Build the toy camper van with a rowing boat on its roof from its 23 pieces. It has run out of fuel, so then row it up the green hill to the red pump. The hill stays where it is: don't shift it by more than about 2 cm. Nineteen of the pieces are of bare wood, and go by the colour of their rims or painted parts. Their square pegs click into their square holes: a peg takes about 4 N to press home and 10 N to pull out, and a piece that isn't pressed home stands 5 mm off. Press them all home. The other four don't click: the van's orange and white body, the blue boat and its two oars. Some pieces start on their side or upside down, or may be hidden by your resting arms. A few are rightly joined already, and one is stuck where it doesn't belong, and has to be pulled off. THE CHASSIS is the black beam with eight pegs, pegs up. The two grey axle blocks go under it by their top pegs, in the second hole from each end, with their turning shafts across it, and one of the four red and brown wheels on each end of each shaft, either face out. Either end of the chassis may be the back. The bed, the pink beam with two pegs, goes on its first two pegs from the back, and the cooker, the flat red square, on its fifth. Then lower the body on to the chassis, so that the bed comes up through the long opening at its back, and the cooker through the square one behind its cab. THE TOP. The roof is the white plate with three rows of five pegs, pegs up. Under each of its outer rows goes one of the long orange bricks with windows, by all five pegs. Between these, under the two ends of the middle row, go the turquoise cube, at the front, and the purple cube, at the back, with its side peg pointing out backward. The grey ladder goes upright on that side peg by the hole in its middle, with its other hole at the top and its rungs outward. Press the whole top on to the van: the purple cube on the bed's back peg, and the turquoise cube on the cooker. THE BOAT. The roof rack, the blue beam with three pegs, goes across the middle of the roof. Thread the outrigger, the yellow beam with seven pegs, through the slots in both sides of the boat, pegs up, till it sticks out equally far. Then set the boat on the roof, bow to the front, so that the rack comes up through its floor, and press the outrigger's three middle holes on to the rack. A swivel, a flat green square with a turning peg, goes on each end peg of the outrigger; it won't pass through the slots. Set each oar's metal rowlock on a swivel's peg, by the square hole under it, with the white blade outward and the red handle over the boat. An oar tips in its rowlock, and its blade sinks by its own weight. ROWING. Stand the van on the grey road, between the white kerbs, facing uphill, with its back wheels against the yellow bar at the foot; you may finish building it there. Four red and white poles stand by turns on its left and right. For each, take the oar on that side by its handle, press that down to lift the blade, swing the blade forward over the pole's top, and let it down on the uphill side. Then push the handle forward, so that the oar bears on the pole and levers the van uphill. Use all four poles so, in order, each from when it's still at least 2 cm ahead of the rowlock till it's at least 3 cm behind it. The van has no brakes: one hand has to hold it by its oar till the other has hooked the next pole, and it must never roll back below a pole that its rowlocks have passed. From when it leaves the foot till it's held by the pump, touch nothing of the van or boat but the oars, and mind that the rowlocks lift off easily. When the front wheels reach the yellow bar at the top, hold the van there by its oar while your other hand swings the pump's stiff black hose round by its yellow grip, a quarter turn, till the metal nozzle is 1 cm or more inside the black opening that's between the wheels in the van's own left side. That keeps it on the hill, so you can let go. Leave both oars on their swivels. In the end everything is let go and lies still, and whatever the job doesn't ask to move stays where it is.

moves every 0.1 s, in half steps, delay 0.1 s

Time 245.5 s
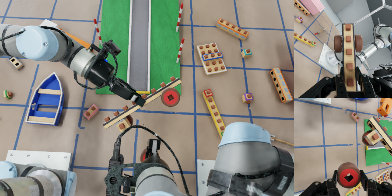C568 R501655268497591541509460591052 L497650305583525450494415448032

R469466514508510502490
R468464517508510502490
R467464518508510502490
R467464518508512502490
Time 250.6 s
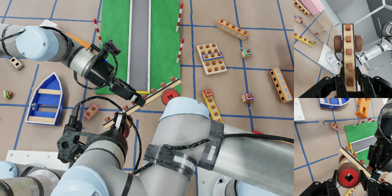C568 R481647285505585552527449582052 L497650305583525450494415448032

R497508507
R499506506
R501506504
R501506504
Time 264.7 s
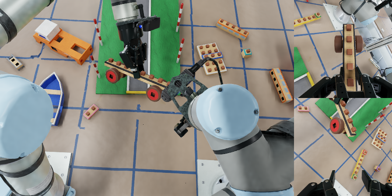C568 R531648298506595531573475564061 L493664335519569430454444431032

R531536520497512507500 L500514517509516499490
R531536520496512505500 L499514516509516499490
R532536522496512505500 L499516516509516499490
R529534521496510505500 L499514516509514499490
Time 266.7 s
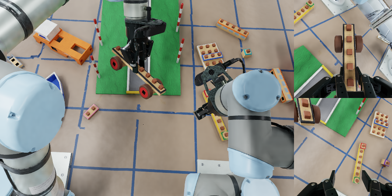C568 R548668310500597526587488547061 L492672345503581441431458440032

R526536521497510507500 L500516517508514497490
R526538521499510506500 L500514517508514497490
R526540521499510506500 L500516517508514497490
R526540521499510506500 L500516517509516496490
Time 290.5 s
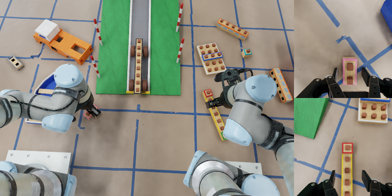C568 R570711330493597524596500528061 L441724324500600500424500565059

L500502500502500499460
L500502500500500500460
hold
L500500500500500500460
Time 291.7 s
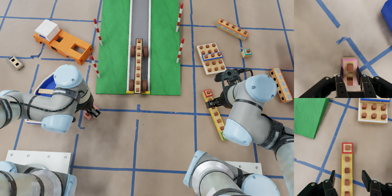C568 R570711330493597524596500528061 L441724324500600500424500565031

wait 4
L500488500
L502476499
L502464499
L502468499
L508466502502496499490
L515466504502494499490
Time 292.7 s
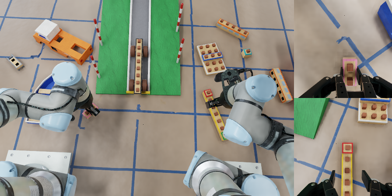C568 R570711330493597524596500528061 L441721324500600500424500565031

L522466507502490499490
L526464509502488499490
L528462509502488499490
L530462511502488499490
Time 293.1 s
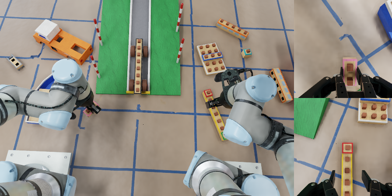C568 R570711330493597524596500528061 L443717325500600501422500562031

L526468509502490499490
L528472509502488499490
L530474511503488498490
L535476512503486498490
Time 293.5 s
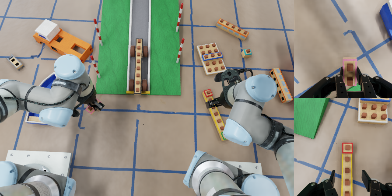C568 R570711330493597524596500528061 L446713326501600502419500558031

L536474514503486498490
L539474514503484498490
L539476514502484499490
L541476513502484499490
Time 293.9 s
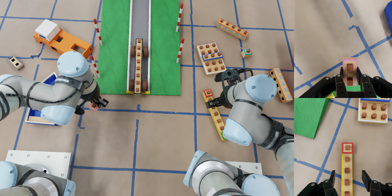C568 R570711330493597524596500528061 L450709328502600503415500553031

L541476513502484499490
L531482510502488499490
L532484512502488499490
L534486513502486499490
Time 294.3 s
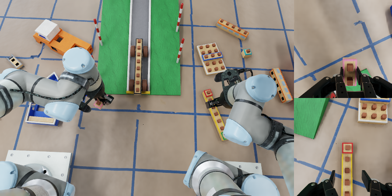C568 R570711330493597524596500528061 L455706330502600504412500548031

L536484514502486499490
L539484514502484499490
L540482516502484499490
L543482516502484499490
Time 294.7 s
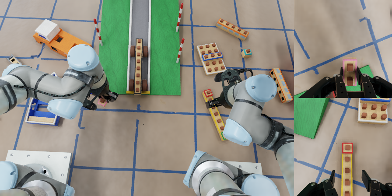C568 R570711330493597524596500528061 L459704332502600506409500542031

L543482516503482498490
L540484516503484498490
L540486516503484498490
L540488516502484499490
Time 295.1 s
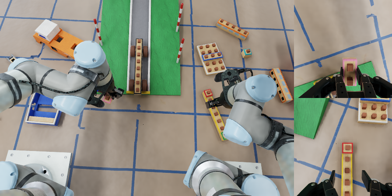C568 R570711330493597524596500528061 L464702334503600507407500536031

L543488516502484499490
L544488518502482499490
L546488517503482501490
L546488517503482501490
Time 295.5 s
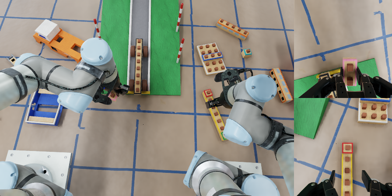C568 R570711330493597524596500528061 L469700336503600508404500528031

L546488517503482501490
L543490516503484501490
L541492517502484499490
L541494517503484498490
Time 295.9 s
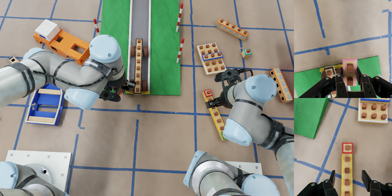C568 R570711330493597524596500528061 L474698338502599510402500522031

L544496518503484498490
L544498518504484499490
L545498520503484501490
L544498518503484501490
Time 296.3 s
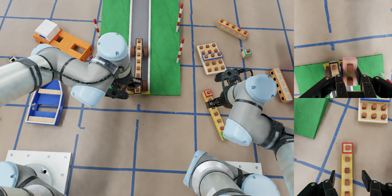C568 R570711330493597524596500528061 L479697340502599511401500515031

L541498517503486501490
L537500515502486499490
L532504514502488499490
L528510512502490499490
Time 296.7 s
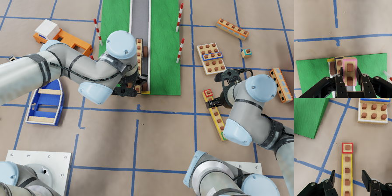C568 R570711330493597524596500528061 L484696343501599513400500509031

L525514512500492500490
L522514511501492502490
L520516511501492502490
L518514509501494502490
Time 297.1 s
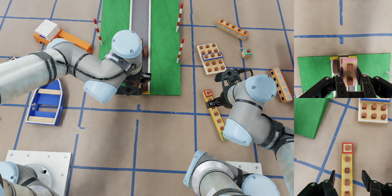C568 R570711330493597524596500528061 L487697344501599513400500505031

L516514509502494499490
L515512507
L513512505502496499490
L511510505
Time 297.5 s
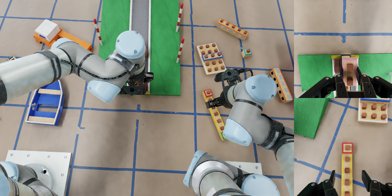C568 R570711330493597524596500528061 L489699345501599514400500503031

L509512503
L507512503
L504512502
L503512501
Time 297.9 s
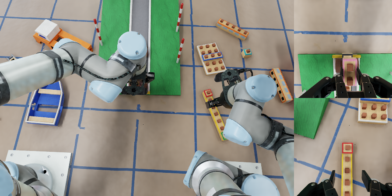C568 R570711330493597524596500528061 L490700346501599515400500502031

L503512501
L503512501
L502514499
L500514500
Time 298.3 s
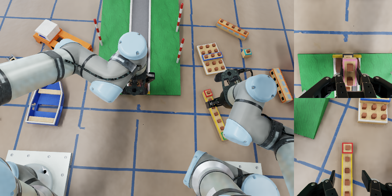C568 R570711330493597524596500528061 L490700346501599515400501502031

L500514500
L500514500
L500514500
L499514498
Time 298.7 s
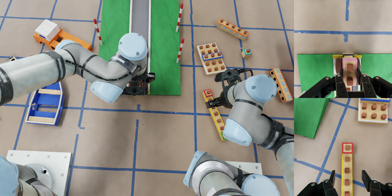C568 R570711330493597524596500528061 L490701347501599515400501502031

L499514498
L499510498
L499508498
L499508498
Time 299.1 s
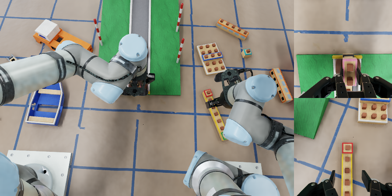C568 R570711330493597524596500528061 L490702347501599515400501502031

L499506498
L499506498
L500506500
L500506500
L500506500
L500504500
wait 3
L500506500
L500508500498498501490
L500508500
L500508500
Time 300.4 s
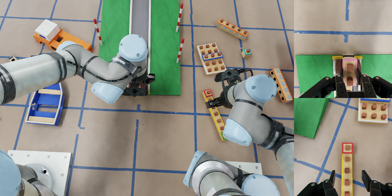C568 R570711330493597524596500528061 L490703347501599514400500502031

L500508500
L500508500
L500506500
L500506500
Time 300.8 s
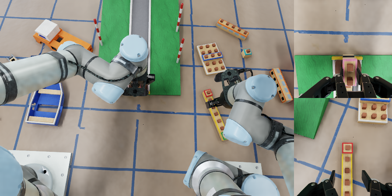C568 R570711330493597524596500528061 L490704347500599514400500501031

L500506500
L500508500
L500508500
L498510501
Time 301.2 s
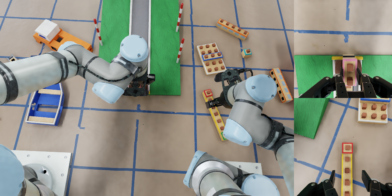C568 R570711330493597524596500528061 L490705347500599514400500501031

L498510501
L498510501
L499508498
L499506498
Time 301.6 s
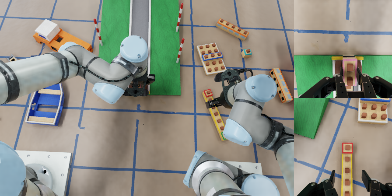C568 R570711330493597524596500528061 L490706347500599514400500501031

L499504498
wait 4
L499504498
L499506498
L500508500
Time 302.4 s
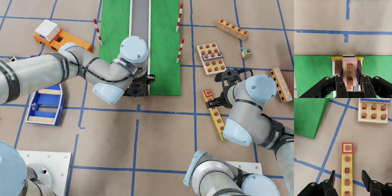C568 R570711330493597524596500528061 L490706347500599514400500501031

L500508500
L501506502
L501506502
L500506500
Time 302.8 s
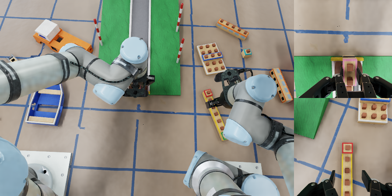C568 R570711330493597524596500528061 L490707347500599514400500501031

L500504500
L500506500
L499506498
L500506500
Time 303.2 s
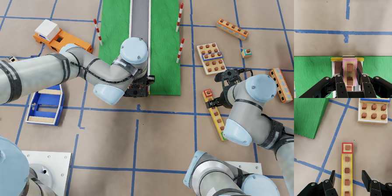C568 R570711330493597524596500528061 L490708347500599514400500501031

L499504498
L499504498
hold
hold
L499502498500500500528
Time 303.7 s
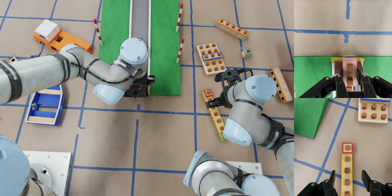C568 R570711330493597524596500528061 L490708347500599514400500501031

L499502498500500500528
L499502498500500500528
L499502498498500501528
L499502498498500501528
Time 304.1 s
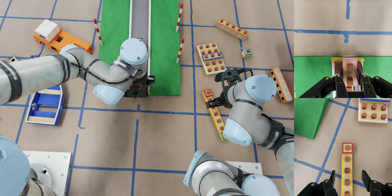C568 R570711330493597524596500528061 L490708347500599514400500501039

L501498502500500500512
L502498503
L502496503
L502496503
L502496503
L502496503
L502496503
L502496503
L501486502
L502474499
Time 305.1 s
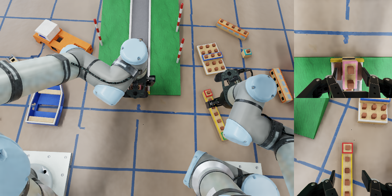C568 R570711330493597524596500528061 L490709347500599514400500501059

L501474497
L499466496
L500462493
L499456491
